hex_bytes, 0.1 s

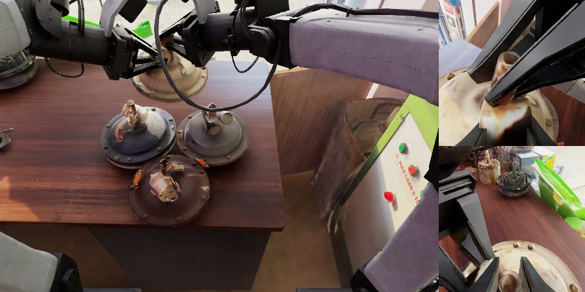R -91 283 467, -88 30 37, 39 1 92, 16. L -111 310 448, 80 46 39, 49 -13 -86, 24. Camera 556, 0 78 62, 100 0 0

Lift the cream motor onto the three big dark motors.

7ED7877D4800800800FFF7CC86C7C8800800800FFF
